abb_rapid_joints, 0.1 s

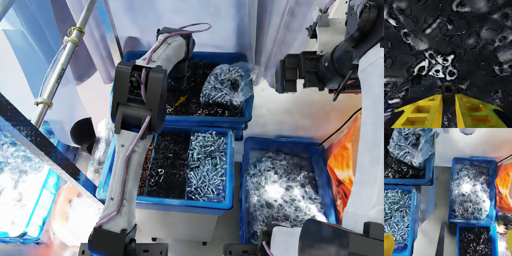R joints -13 76 98 -83 -5 -12, 272 -219 324, 48 -2 -88, 0 -100 2, 94. L joints -14 146 127 -75 -5 -61, 462 66 24, -4 9 -100, 73 -68 -9, 12. Camera -87 9 710, 55 0 -83, 0 -100 0
T_ROB_R: MoveAbsJ [-12.9,76.3,98.2,-83.4,-5.1,-12.2], vmax, fine, tool0;
T_ROB_R: g_MoveTo 94.4;
T_ROB_L: MoveAbsJ [-14.4,145.6,127.4,-75.4,-4.7,-61.5], vmax, fine, tool0;
T_ROB_L: g_MoveTo 11.7;

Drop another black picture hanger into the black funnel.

T_ROB_L: MoveAbsJ [-14.4,144.8,127.4,-75.3,-4.8,-61.5], vmax, fine, tool0;
T_ROB_L: g_MoveTo 6.8;
